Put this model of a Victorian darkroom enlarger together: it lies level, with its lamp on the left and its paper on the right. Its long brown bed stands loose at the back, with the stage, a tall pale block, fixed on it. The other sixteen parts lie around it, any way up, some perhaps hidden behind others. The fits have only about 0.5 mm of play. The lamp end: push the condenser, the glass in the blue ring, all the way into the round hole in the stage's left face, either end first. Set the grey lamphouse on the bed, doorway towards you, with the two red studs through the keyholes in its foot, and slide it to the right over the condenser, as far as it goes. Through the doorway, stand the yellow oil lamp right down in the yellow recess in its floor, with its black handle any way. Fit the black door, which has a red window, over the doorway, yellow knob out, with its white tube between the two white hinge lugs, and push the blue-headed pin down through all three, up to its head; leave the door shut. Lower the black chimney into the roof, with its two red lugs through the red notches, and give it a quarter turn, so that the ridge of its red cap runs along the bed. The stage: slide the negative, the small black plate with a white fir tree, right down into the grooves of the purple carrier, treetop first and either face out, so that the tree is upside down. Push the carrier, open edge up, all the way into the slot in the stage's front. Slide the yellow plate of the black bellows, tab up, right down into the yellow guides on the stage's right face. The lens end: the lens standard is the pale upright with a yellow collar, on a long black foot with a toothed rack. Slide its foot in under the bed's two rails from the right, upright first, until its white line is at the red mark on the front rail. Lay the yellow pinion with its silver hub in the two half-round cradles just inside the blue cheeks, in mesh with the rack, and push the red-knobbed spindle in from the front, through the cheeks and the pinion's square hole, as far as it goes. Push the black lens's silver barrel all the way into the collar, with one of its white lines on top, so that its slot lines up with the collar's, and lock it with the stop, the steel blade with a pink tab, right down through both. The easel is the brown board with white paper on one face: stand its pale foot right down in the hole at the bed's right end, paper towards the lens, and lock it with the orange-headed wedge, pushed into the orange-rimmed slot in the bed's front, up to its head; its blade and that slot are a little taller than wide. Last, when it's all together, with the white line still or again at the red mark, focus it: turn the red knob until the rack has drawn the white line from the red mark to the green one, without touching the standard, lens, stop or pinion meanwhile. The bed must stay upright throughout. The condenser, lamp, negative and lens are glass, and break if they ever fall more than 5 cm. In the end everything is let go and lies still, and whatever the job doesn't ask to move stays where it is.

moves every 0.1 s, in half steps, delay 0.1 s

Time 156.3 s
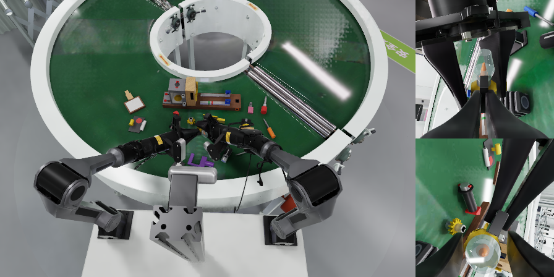C562 R496698367427547549460412525042 L494694361582529549496588453007

L492506508500496504494
L494504506
L496500504
hold
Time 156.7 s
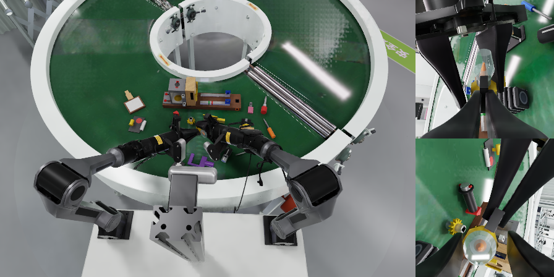C562 R496698367427547549460412525042 L493695361581531550494588454007

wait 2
R512494491
R523488485
R545478472
R556472461
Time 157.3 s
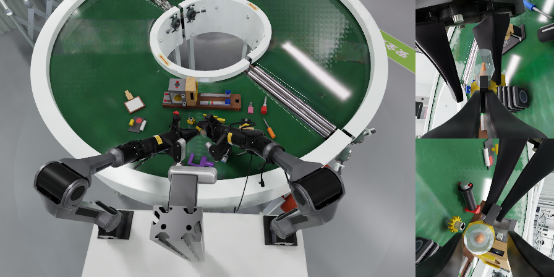C562 R498696366427547550459412524042 L493695362581531550494588454007

R543482468
R544484490494512506500
R553482512493524512500
R557470521491536520500
